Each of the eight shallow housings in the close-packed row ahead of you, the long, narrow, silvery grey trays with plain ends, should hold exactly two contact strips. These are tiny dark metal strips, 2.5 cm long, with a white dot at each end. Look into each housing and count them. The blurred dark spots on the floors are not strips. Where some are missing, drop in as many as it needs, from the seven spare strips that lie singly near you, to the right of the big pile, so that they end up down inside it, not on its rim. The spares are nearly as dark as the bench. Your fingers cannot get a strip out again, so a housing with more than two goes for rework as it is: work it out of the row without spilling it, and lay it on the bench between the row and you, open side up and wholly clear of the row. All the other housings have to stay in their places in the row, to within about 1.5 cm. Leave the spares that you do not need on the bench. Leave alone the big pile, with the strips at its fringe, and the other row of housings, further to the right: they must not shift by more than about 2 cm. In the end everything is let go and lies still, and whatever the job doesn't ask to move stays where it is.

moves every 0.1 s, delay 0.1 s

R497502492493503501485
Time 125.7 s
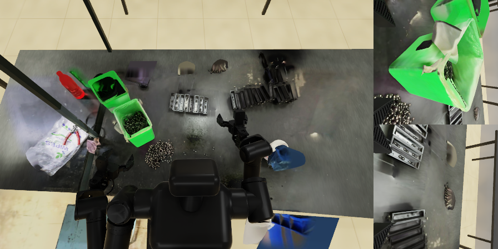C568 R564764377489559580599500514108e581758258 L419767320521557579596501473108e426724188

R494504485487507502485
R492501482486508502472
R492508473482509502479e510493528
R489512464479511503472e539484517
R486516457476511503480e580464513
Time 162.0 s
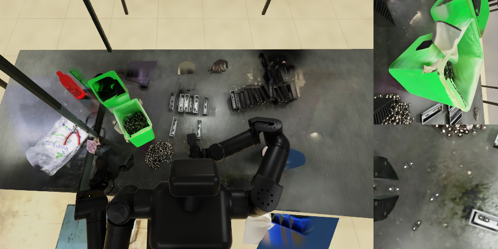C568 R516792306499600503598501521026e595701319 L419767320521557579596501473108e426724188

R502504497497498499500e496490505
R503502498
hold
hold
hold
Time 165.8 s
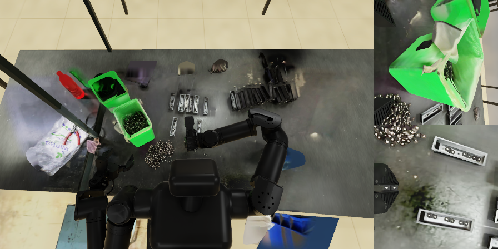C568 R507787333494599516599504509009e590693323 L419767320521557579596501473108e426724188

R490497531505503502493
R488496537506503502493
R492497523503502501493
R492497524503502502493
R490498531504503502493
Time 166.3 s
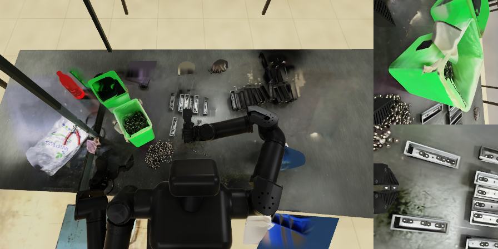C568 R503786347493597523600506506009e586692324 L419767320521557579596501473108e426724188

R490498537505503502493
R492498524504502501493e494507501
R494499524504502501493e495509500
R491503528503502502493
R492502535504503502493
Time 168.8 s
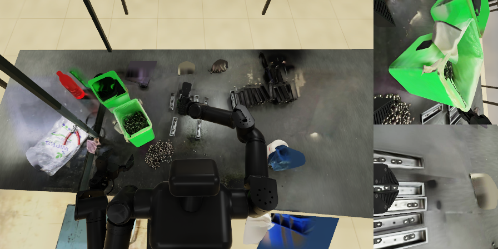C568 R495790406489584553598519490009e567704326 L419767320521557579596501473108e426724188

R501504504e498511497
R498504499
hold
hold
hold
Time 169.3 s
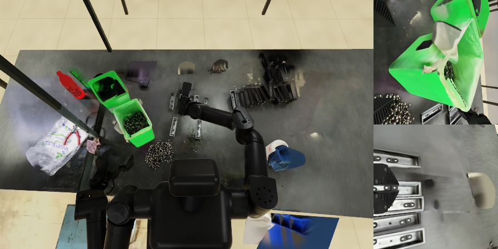C568 R495791408490583554598519489009e566707325 L419767320521557579596501473108e426724188

hold
hold
hold
R500500500501500501514
R500500500501500501511
R501500500500500500508
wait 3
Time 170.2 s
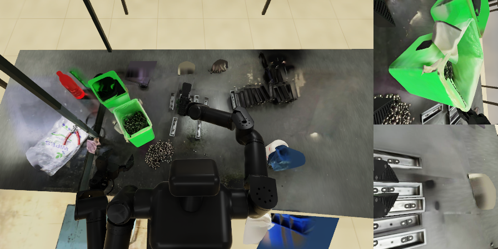C568 R495791408489583555598520490018e566707325 L419767320521557579596501473108e426724188

hold
R503488491497500500518
R505477481495500499518
R506476475496499500540
R505483470497499500533
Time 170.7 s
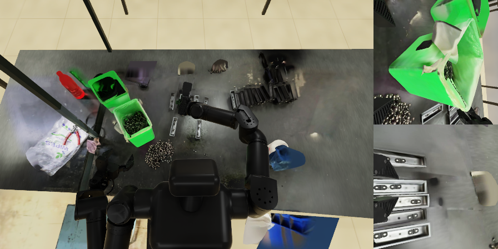C568 R497787403491585551598518488031e569705325 L419767320521557579596501473108e426724188

R507489466496499500523
R503492477497499501509e517505495
R505492480498500500530e515507495
R505495475497500500529
R504495475497499500522
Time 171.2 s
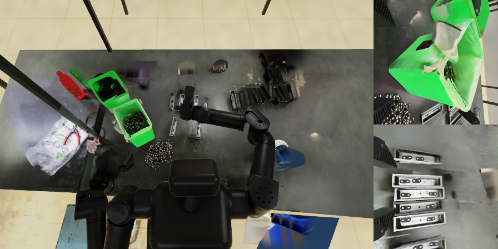C568 R500781390491588546598516488069e579704324 L419767320521557579596501473108e426724188

R504495480498499500509
R503496485498500501500
R504491484496500500517
R505485482495499499517
R501487491497499500514
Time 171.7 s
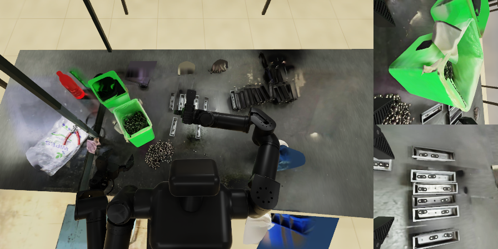C568 R502778378491591540598514489098e585704322 L419767320521557579596501473108e426724188

R500494499500500501506
hold
hold
hold
hold
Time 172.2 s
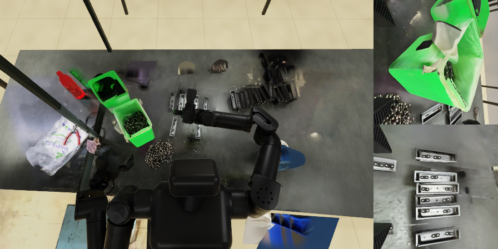C568 R502775377491592539598515489108e586702322 L419767320521557579596501473108e426724188

hold
hold
hold
hold
hold
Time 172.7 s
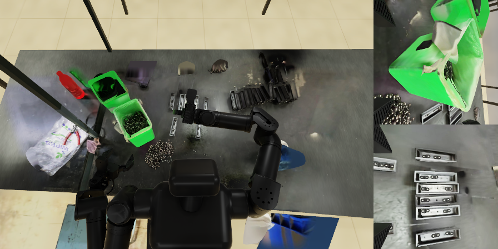C568 R503775377491592539598515489108e586702322 L419767320521557579596501473108e426724188

hold
hold
hold
hold
hold
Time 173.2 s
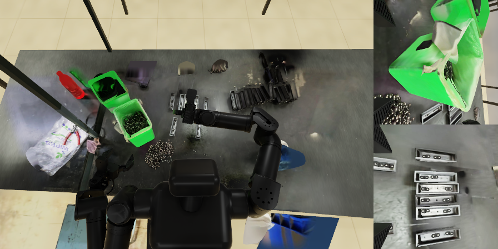C568 R503775377491592539598515489108e586702322 L419767320521557579596501473108e426724188

done
